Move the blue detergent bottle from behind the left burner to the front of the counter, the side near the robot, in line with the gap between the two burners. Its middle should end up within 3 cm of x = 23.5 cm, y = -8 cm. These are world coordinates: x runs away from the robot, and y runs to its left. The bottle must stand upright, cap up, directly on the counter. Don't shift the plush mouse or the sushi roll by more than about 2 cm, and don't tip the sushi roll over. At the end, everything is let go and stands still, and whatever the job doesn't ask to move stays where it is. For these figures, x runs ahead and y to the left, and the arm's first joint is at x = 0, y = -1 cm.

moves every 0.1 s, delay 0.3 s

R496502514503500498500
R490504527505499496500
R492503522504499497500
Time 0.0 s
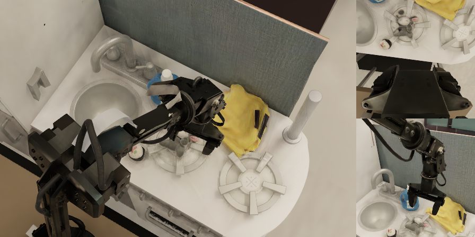C569 R501705317488599492409492540056

R489505524504497498500
R488506530506499496500
R486506536507498496500
R484508537507498496500
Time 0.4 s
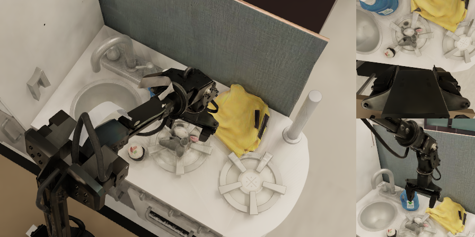C569 R500706325493600499408494539056

R485509535506498496500
R486509531505497496500
R490507520503498497500
R491508516503499498500
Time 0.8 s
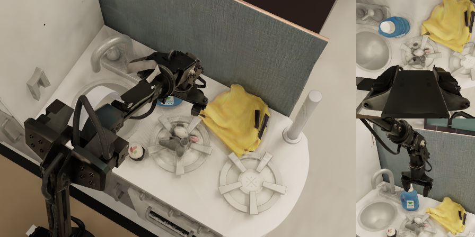C569 R496708340500599510407496537056

R493508516503499498500
R492508515502498498500
R493508512501498498500
R495506509501499498500
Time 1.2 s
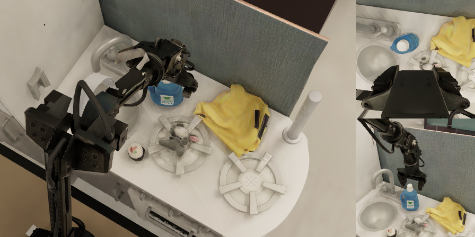C569 R493710348503599517407496537056

R496505507501499498500
R496504506
R496504507501499498500
R496505507
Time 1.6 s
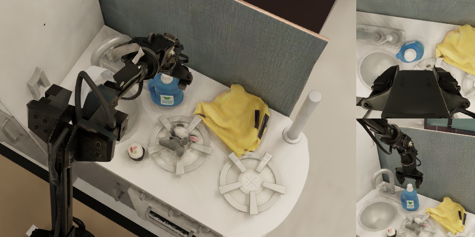C569 R491712352505598520407497536056

R496504506501498498500
R497503503
R498501501
hold
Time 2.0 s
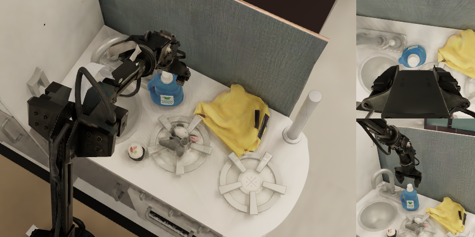C569 R490713355506597522407498536056

R499502500
R498501500
R498501500
R498501500
hold
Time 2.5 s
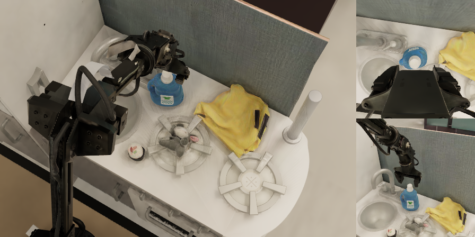C569 R490713355506597522407498535056

R500502499
hold
hold
hold
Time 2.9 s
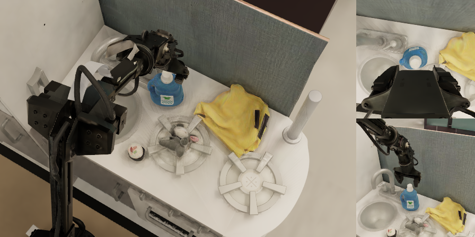C569 R490714355507597522406499535056

hold
R501506502
R501511503
R501513503
R501511503
R501509503
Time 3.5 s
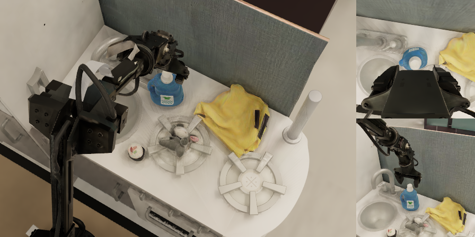C569 R490716356507597522406499535056

R500504501
R500504501
R501506502
R501508502
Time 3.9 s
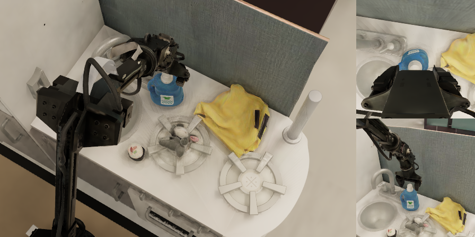C569 R490719357507597522406499535056

R501507502
R500503501
hold
hold
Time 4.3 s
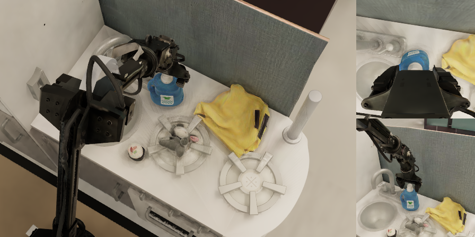C569 R491722357507597522406499535056

hold
R500500501500500500460
R500500500500500500460
R501500500500500500460
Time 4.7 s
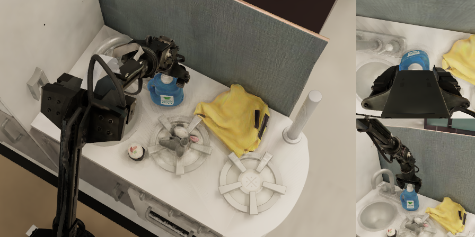C569 R491722358507597522406499535056

R500500500500500500477
R500500500500500500477
R500500500500500500477
R500485499
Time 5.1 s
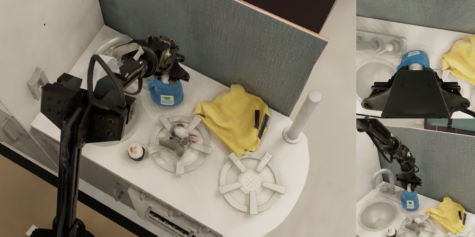C569 R491722358507597522406499535024

R501470498
R503458489
R507451481
R506468486
R504489492
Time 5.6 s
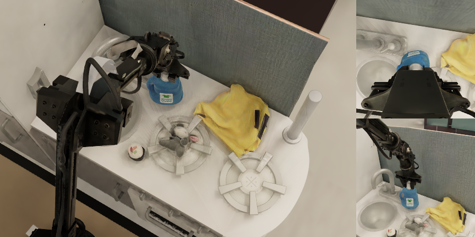C569 R490713357507597523406499535024

R503499494
R501501494
R501502495
R501502494
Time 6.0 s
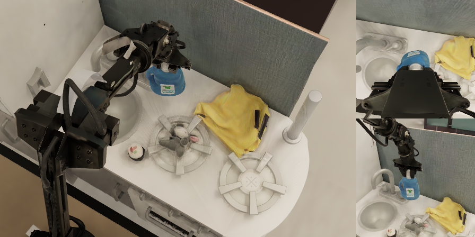C569 R491705355508596525406499534024

R502501496
R501500498
hold
hold
hold
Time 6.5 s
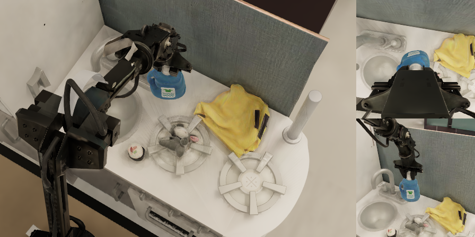C569 R491705354508597524406499534024

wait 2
R503497485500503500490
R507496471500507500490
R507494480501505500490
R509494480502506499490
R508496472502507499490
R510495467501508500490
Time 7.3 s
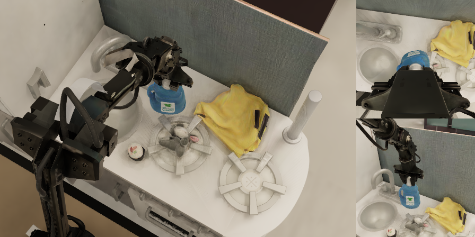C569 R493705345507598520408499539024

R512495467502509499490
R511496467502509499490
R510496467502508499490
R511498467503509499490
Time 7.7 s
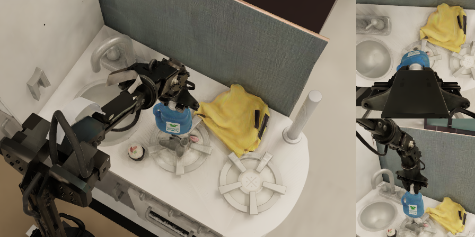C569 R496705332510598519412500547024

R511499467502509499490
R511500467502509499490
R511506468502510499490
R510513469502510499490
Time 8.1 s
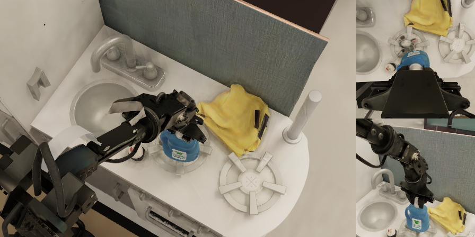C569 R499705318511598517417500556024

R509515470501509500490
R507519479501509500490
R505522489501508499490
R501522493500505501490
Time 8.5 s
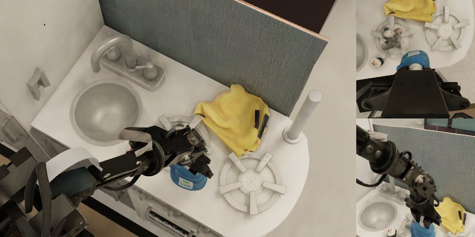C569 R503709305514597517423500564024

R501517495500504501490
R502514496500504500490
R501512497500504500490
R501509497
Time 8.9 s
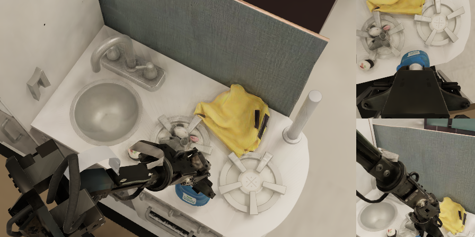C569 R504716302516597517428499569024

R501508499
R501508500
R500509500
R500509500
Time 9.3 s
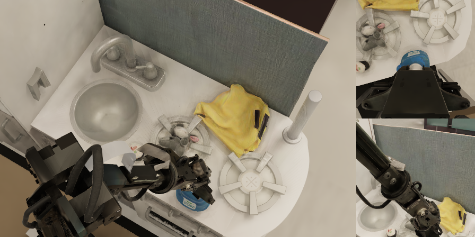C569 R505720301516597517430499571024

R500506500
R500503500
hold
R500502500
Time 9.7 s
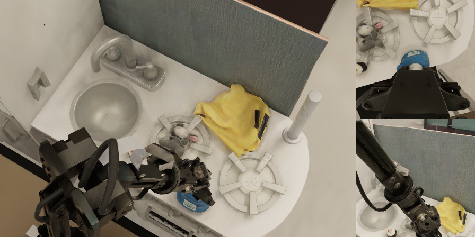C569 R505722301516597517430499571024

hold
hold
hold
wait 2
R500501500500500500533
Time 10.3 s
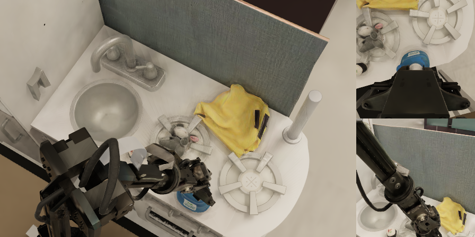C569 R505722301517597517430499572024

R500501499500500500533
R500500500500500500526
R501498501500500500507
R501498501
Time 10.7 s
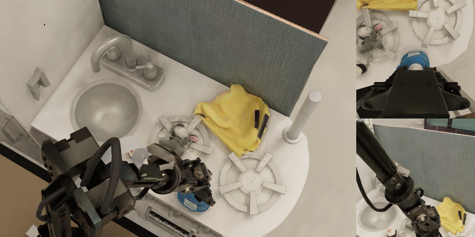C569 R505723300516597516430499572049

R501498501
hold
R499483498
R496468496
R499456504496502504500
R501452512490504510500
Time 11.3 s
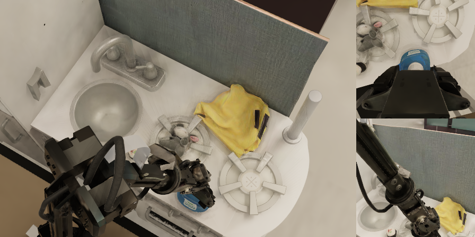C569 R504722300515598516431499572055

R506449519489502510500
R505448522490500510500
R503470514494500506500
R503489508
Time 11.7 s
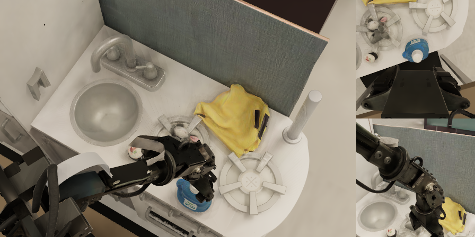C569 R503704302500600503436497577055

R499499501
R500499502
R500498502
R500498501
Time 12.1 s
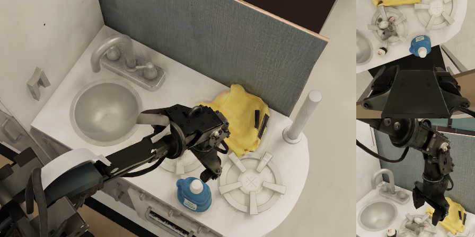C569 R503696305495600499437497577055

hold
hold
hold
hold
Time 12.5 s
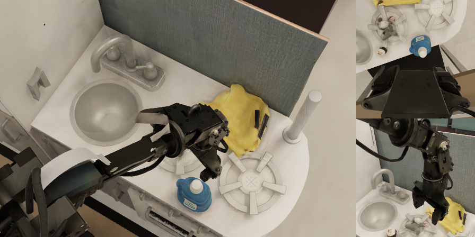C569 R503696305495600499436498577055

hold
hold
hold
hold
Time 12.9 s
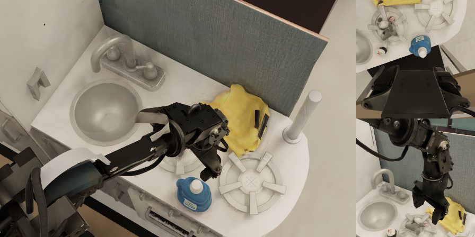C569 R503696305495600499436498577055

hold
hold
hold
hold
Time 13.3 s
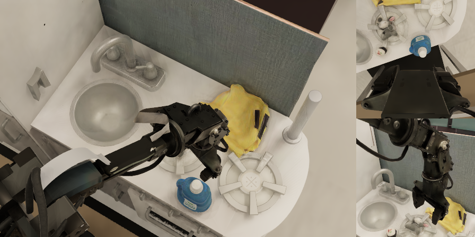C569 R503696305495600499436498577055

hold
hold
hold
hold
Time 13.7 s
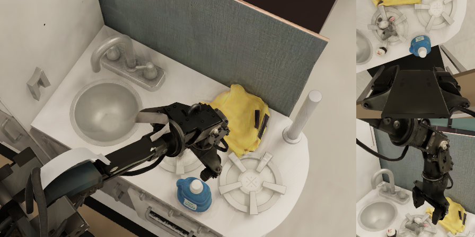C569 R503696305495600499436498577055

done
